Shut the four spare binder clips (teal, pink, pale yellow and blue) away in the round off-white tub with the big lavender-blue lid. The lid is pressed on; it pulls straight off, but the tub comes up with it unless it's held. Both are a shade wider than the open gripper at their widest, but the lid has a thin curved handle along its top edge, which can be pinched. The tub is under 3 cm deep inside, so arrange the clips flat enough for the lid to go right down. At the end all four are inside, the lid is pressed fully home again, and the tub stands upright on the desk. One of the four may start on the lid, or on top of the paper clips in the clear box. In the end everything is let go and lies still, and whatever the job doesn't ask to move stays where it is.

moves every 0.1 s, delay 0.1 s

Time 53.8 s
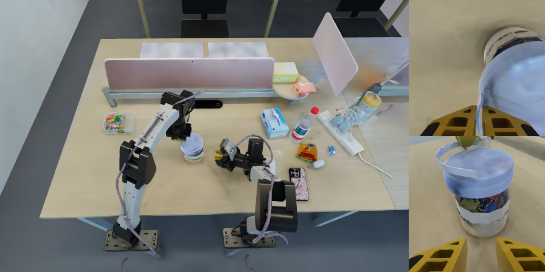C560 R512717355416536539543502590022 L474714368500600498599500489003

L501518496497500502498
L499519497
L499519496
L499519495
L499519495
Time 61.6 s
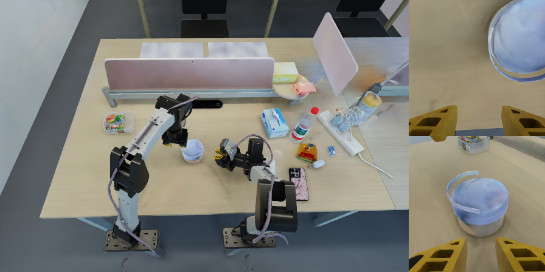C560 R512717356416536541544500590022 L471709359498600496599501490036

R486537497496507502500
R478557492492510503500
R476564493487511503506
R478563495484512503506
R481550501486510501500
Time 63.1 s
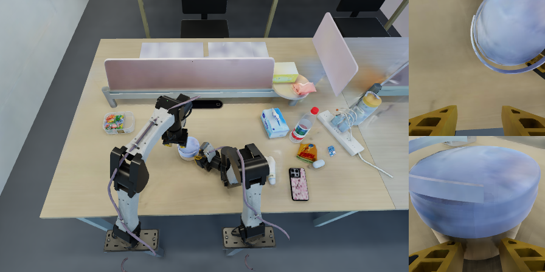C560 R491739367420531552555500584027 L471709359498600496599501490036

R505503494497501499500
R516495486497501498508
R526486479497500498508
R532465475500500498518
R531452474503498498515
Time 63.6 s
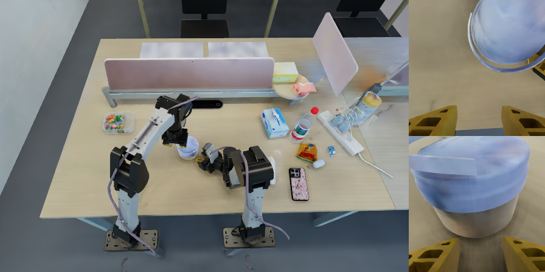C560 R496738363423537551557506582038 L471709359498600496599501490036

R523455477505497498514
R517465481506496499507
R509485484504496499500
R504497487502497499500
R500503488500497499500
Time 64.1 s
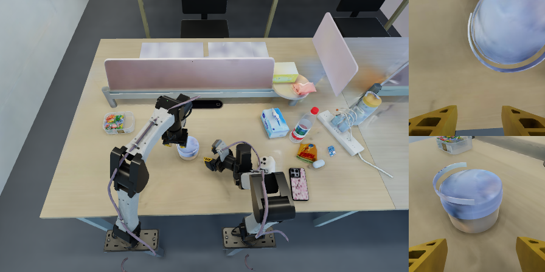C560 R505723359423536552557503582056 L471709359498600496599501490036

R501505489
R501504489
R501504490
R501502492
R501501496
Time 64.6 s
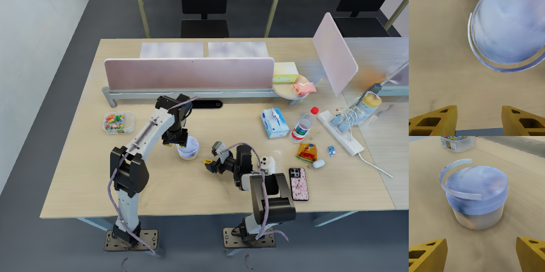C560 R505724357422536551555503583056 L471709359498600496599501490036

hold
hold
hold
hold
hold
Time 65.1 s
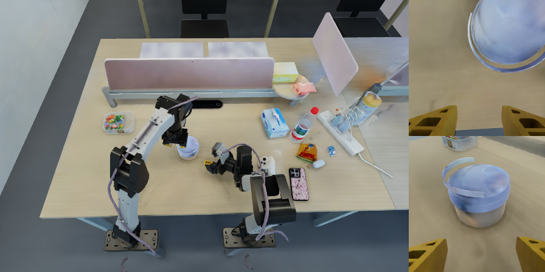C560 R505724356422536550555502584056 L471709359498600496599501490036

hold
hold
hold
hold
hold
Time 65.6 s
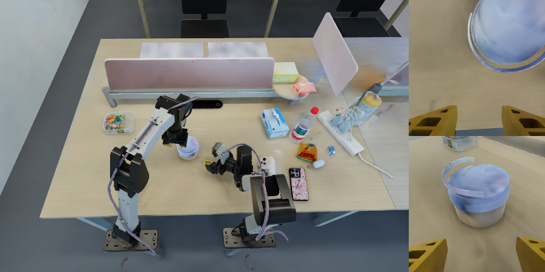C560 R505724356422536551555502584056 L471709359498600496599501490036

hold
hold
hold
hold
hold
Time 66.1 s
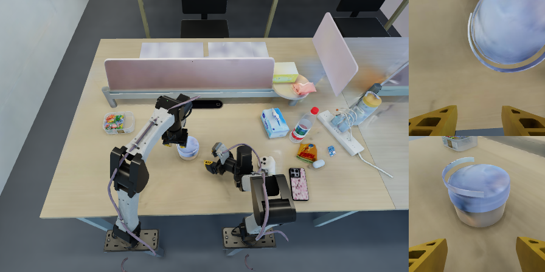C560 R505724356422536551555502584056 L471709359498600496599501490036

done
